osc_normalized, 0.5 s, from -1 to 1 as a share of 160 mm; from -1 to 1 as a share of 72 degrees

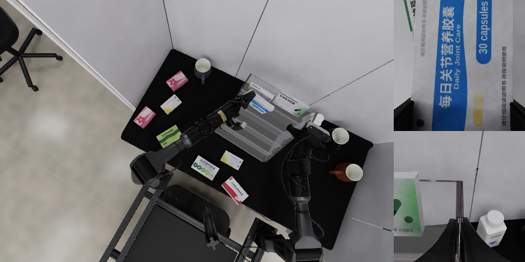R 477 -159 313, 90 -8 -42, -9 -100 0, 2. L 469 96 298, 90 -42 -12, -2 24 -97, 71. Camera 136 145 1065, 15 8 -98, 47 -88 0

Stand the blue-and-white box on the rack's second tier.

[0.000, 0.000, 0.000, 0.000, 0.000, 0.000, 1.00, -0.023, -0.014, -0.166, 0.002, 0.057, -0.002, -0.27]
